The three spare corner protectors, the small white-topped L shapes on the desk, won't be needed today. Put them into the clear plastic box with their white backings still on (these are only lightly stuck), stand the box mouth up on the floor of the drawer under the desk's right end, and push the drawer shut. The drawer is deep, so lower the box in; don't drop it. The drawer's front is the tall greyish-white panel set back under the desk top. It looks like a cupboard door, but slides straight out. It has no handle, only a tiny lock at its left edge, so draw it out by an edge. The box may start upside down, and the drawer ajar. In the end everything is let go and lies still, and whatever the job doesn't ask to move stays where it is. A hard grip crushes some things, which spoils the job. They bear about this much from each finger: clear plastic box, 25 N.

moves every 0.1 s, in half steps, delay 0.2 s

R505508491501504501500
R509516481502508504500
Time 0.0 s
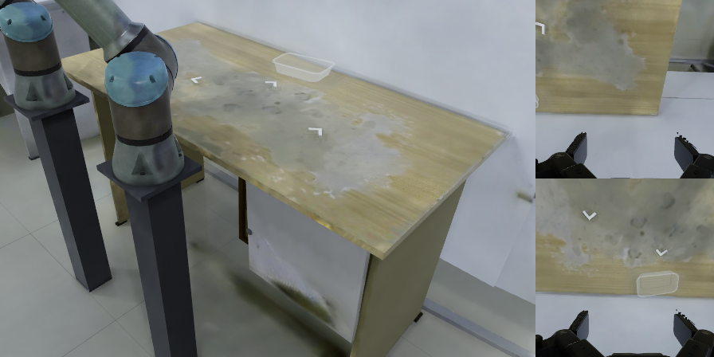C536 R515545520533587536425502566087 L409543617532587537425500566088

R522538455503518508500
R532552437505524512500
R547574408508536515500
R552584396508542518500
R557594385508546521500
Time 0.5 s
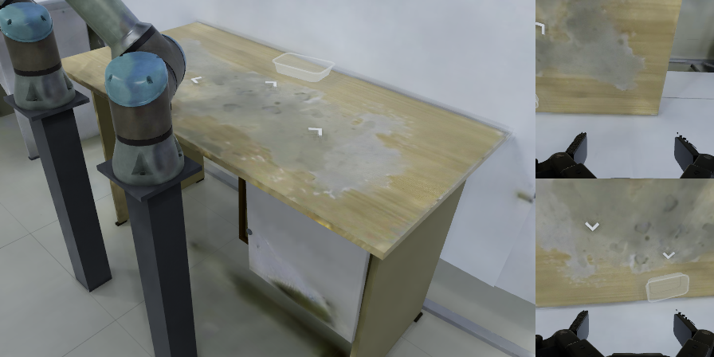C536 R521554509532589534435494576087 L409543617532587537425500566088

R556594386508546521500
R550598384510546522500
R540598383510548522500
R523600381511550521500
R512602379511550521500
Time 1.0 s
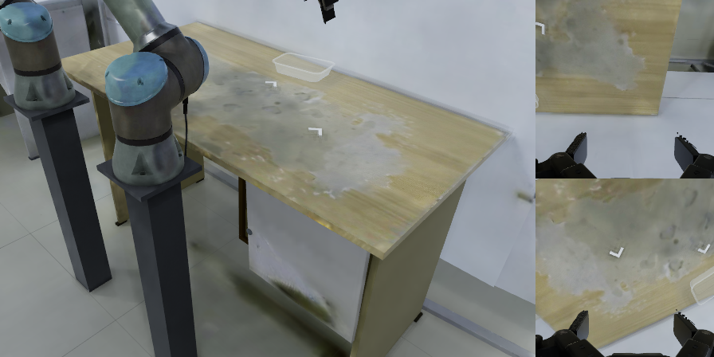C536 R533576482528591529470480593087 L409543617532587537425500566088

R492604380515550519500
R482604382519550517500
R462602386521550513500
R453600388522550512500
R439598394520548510500
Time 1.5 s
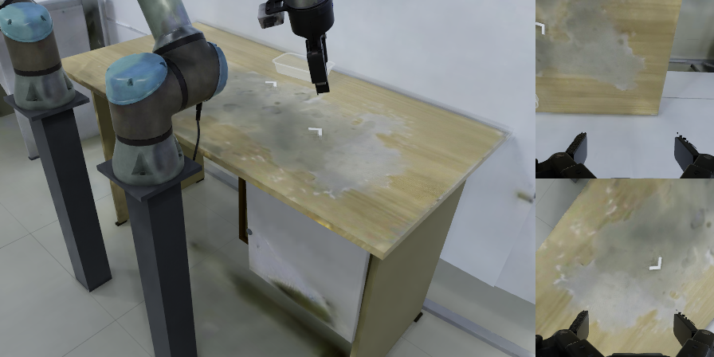C536 R531599455527592530512466593087 L409543617532587537425500566088

R432598396522548512500
R431604406521546513500
R433612410521548513500
R439622430527538503500
R441630440534530492500
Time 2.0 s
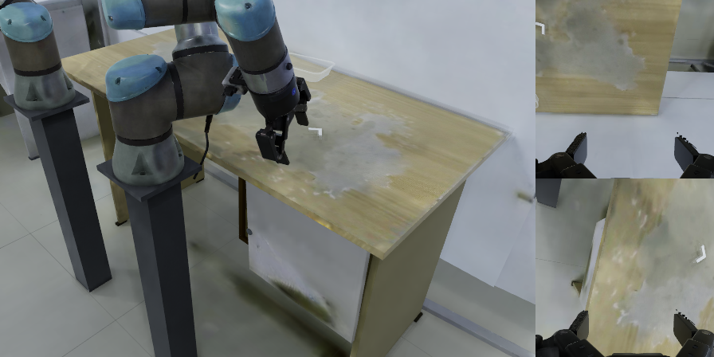C536 R516623432530589534549455575087 L409543617532587537425500566088

R448640462541514475500
R453644474545506465500
R463648494546500458500
R467648500544500459500
R475650510543500458500
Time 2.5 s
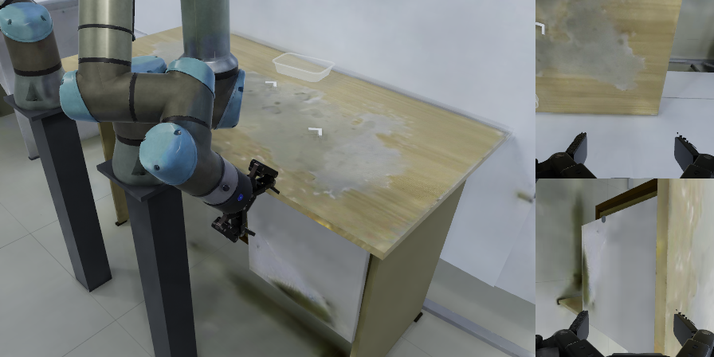C536 R505655423550567555546426549087 L409543617532587537425500566088

R478652513544500459500
R486654519544500459500
R488652522543500461500
R496650529543500461500
R499650534543500461500
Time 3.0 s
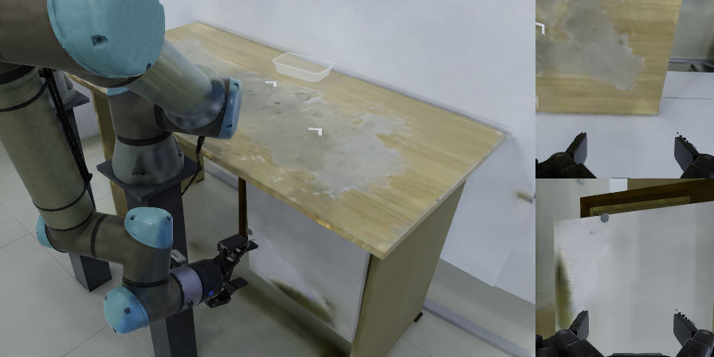C536 R500690426565525571517403519087 L409543617532587537425500566088

R505650539543500461500
R509648541540502461500
R511638539538500464500
R509628538536500465500
R507604531530498473500
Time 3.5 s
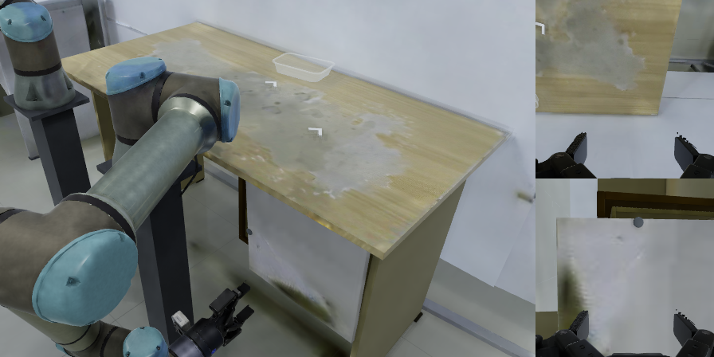C536 R501724434567480572486402486087 L409543617532587537425500566088

R507584528526500477500
R504554517515500486500
R502538513511500491500
R500514506
R502506504
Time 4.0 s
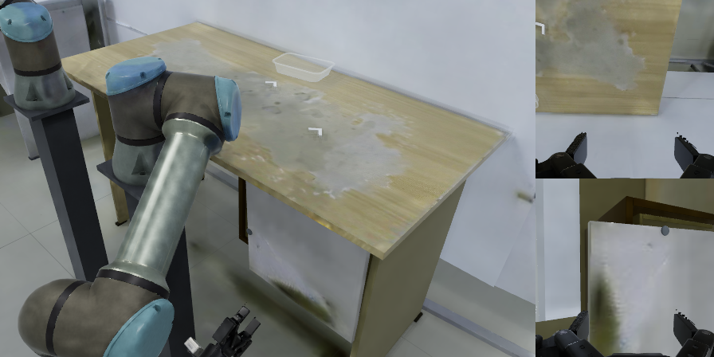C536 R503742439562458566471409469087 L409543617532587537425500566088

hold
hold
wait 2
R507500507503500497500
R514500515504500496500
R532500536511500491500
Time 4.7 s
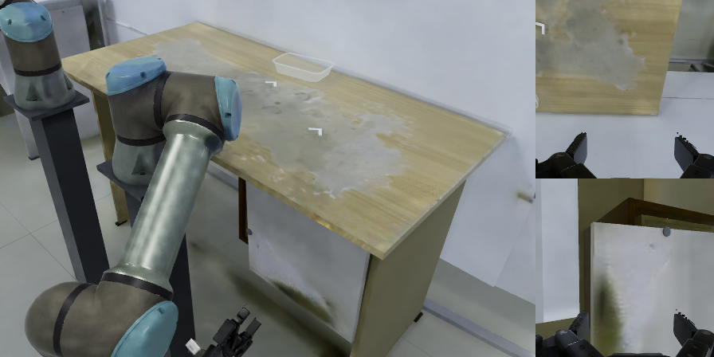C536 R503743439561456566470410468087 L409543617532587537425500566088

R547498553515500486500
R563498570520500480500
R569498575521500479500
R563498570517500483500
R553498561512500489500
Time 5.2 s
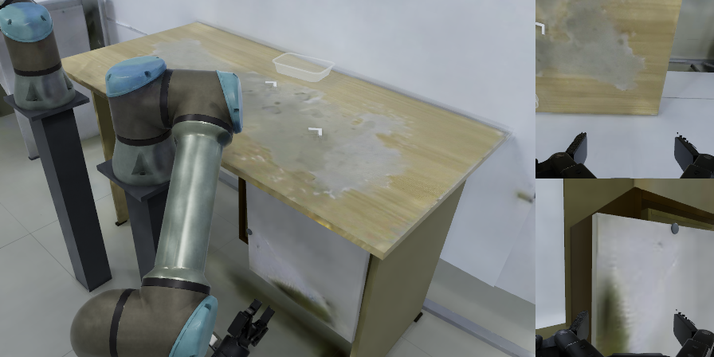C536 R514742451555441560460419457087 L409543617532587537425500566088

R538490545507500495500
R532484536
R517472520
R507466507
R500468500
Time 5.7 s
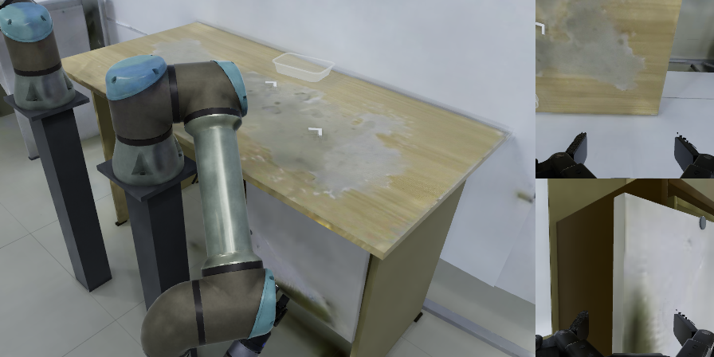C536 R523739462552435556456424452087 L409543617532587537425500566088

R500474497
R500484500
R500492497
hold
hold
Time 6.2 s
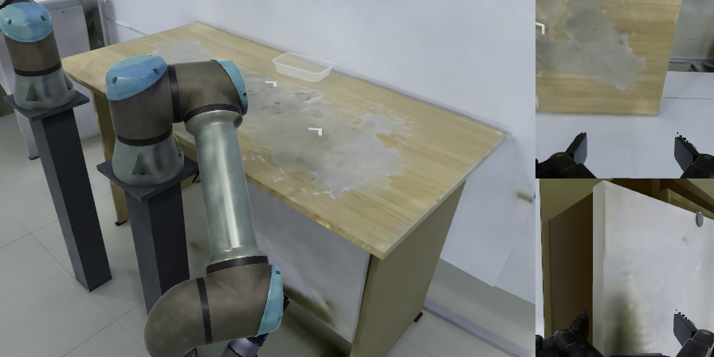C536 R523734462552435556456424452087 L409543617532587537425500566088

hold
R492500491
R485500484
R477500474
R473500470
R456500453499500501500
R443500438
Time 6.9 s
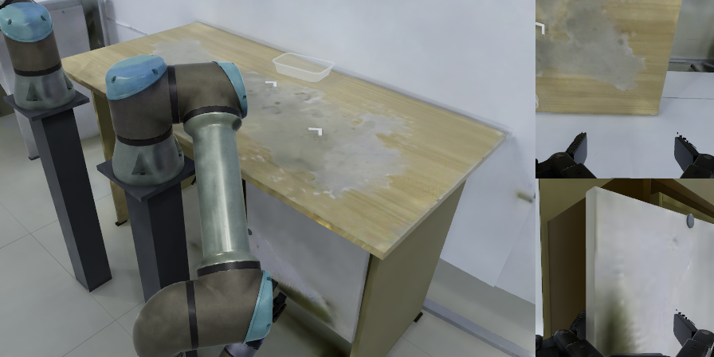C536 R520734458552436556456424453087 L409543617532587537425500566088

R429500420497500503500
R424500416
R420500412496500504500
R420500412
R420500412495500503500
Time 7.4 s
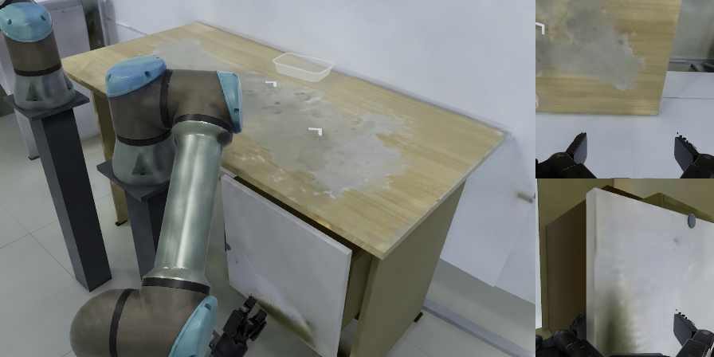C536 R504735441553438557458422454087 L409543617532587537425500566088

R420500412
R420500412497500503500
R421500414
R434500427497500503500
R444500439
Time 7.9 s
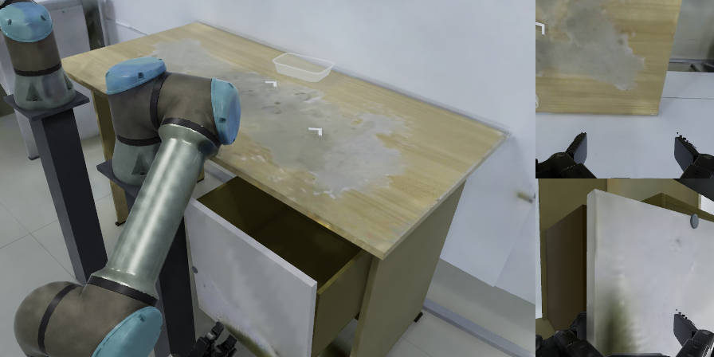C536 R486735421554440559460420456087 L409543617532587537425500566088

R455500452
R456500453
R467500465
R474500472
R489500488
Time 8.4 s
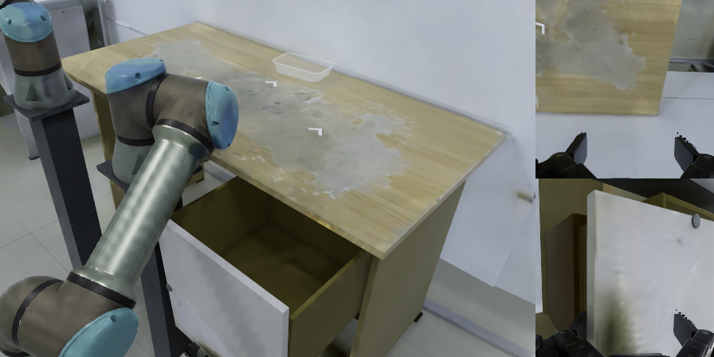C536 R475735409555441560460419457087 L409543617532587537425500566088

R496500496
hold
hold
R502516504
R503532505
R488542489495500506500
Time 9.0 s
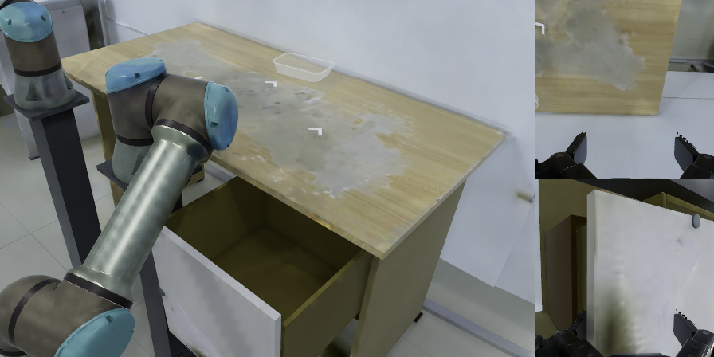C536 R474735408555441560460419457087 L409543617532587537425500566088

R474538472488500511500
R443518438476500521500
R423498415468500530500
R433438422454500542500
R462396447448500550500
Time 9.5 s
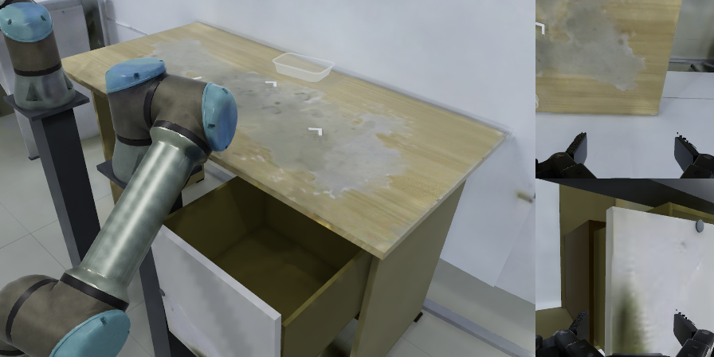C536 R465741399561456566470410468087 L409543617532587537425500566088

R488354468442500553500
R494352473442502553500
R499344480443500551500
R499346480443500551500
R500346482443500551500
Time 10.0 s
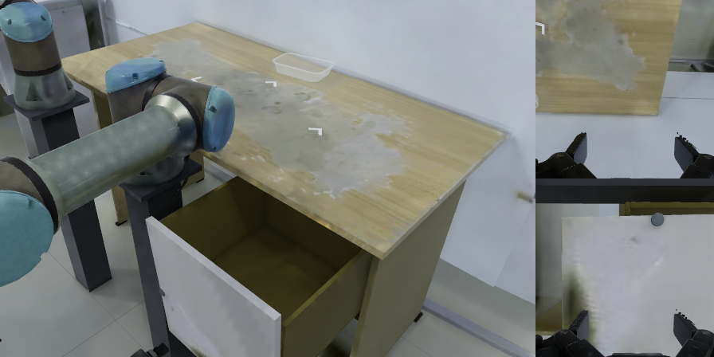C536 R461712391567515572510401511087 L409543617532587537425500566088

R503346484442500553500
R509346490448500550500
R514348494450500547500
R520348499456500541500
R524348503457500539500
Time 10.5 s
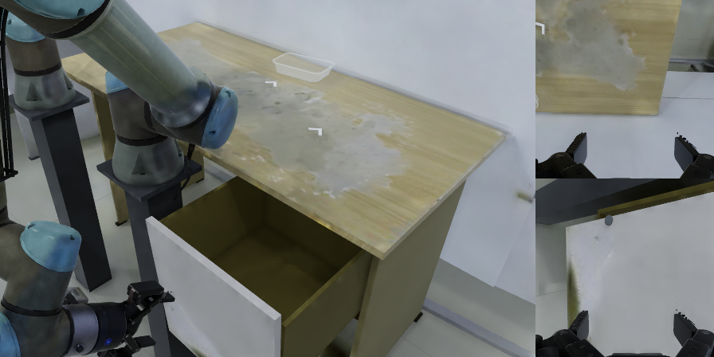C536 R462677388550568554546426550087 L409543617532587537425500566088

R530346508460500536500
R533348514460500536500
R548360530461500538500
R561372543460500539500
R585404570465500533500
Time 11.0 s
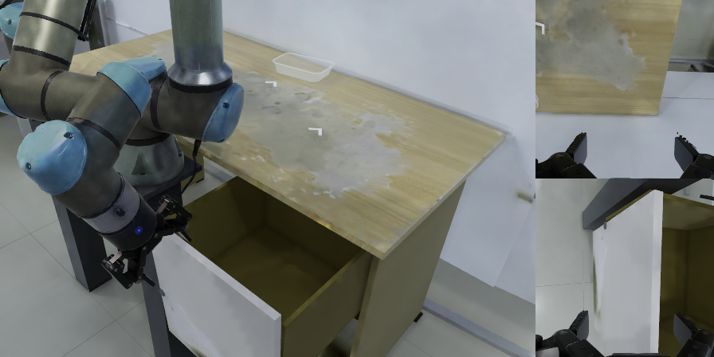C536 R469642390525593527563464568087 L409543617532587537425500566088

R600428586470500527500
R604460603476500521500
R599470605477500520500
R578484596484482512500
R564486584492464506500
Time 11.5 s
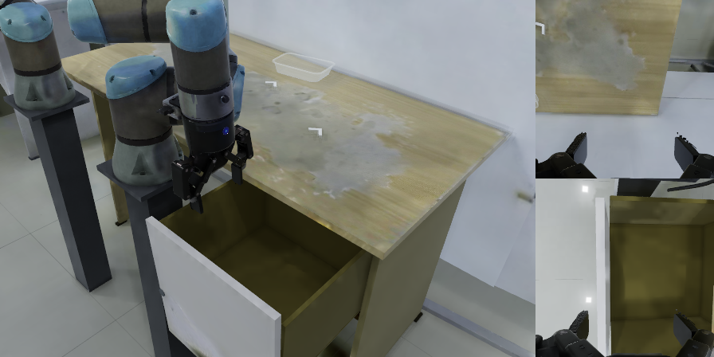C536 R490626409503600503568496573087 L409543617532587537425500566088

R550490582499440501489
R552490589500430500489
R551490593500424500484
R549490595500426500494
R548492596500426500488
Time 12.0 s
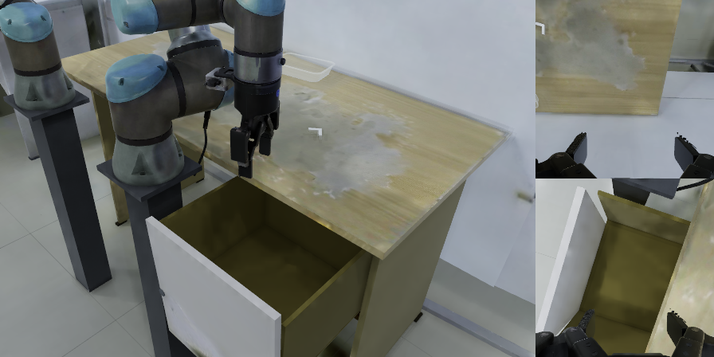C536 R503624430500600500531500595076 L409543617532587537425500566088

R547496598500424500493
R548500596500424500487
R548502596500424500494
R548504596500426500494
R547508598500426500500
